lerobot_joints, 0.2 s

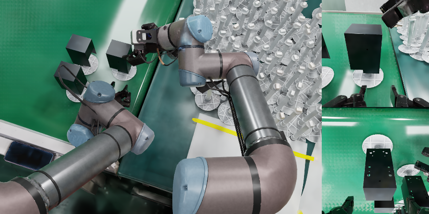R joints 99 -50 75 -135 -44 -61, 727 142 192, 13 76 -64, -99 17 1, 87. L joints 57 -70 107 0 72 -13, 621 166 92, 80 -14 -58, -17 -99 0, 44. Camera 154 -44 1099, 38 5 -93, 13 -99 0
{"right_j1.pos": 99.3, "right_j2.pos": -50.0, "right_j3.pos": 74.6, "right_j4.pos": -135.2, "right_j5.pos": -43.8, "right_j6.pos": -61.3, "right_grip.pos": 99, "left_j1.pos": 57.3, "left_j2.pos": -69.5, "left_j3.pos": 107.1, "left_j4.pos": -0.2, "left_j5.pos": 71.7, "left_j6.pos": -12.8, "left_grip.pos": 50}

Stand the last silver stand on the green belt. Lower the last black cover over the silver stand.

{"right_j1.pos": 98.6, "right_j2.pos": -51.1, "right_j3.pos": 75.9, "right_j4.pos": -135.4, "right_j5.pos": -44.6, "right_j6.pos": -61.0, "right_grip.pos": 100, "left_j1.pos": 57.2, "left_j2.pos": -69.5, "left_j3.pos": 107.0, "left_j4.pos": -0.3, "left_j5.pos": 71.7, "left_j6.pos": -12.8, "left_grip.pos": 50}
